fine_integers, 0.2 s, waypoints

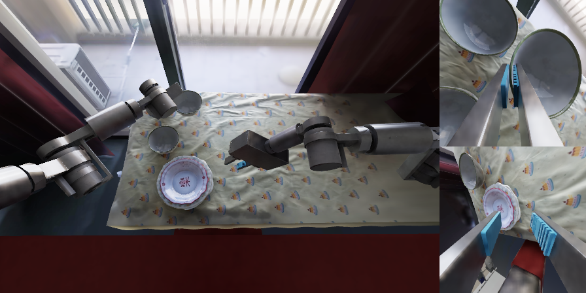R 303 -53 187, 9 50 -86, -14 -85 -51, 40. L 588 187 120, 48 0 -88, 50 -82 28, 5. Base. Head 0 62. Camera 61 0 767, 47 -1 -89, 0 -100 1
30338,-5286,18664,-26039,2194,-609,4012,58842,18707,11959,27722,8736,7065,535,0,0,0,4,10825

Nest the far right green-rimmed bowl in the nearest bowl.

30348,-5282,18676,-26038,2194,-609,4020,58216,19129,15286,27703,8778,7037,0,-3,3,-4,2,10823
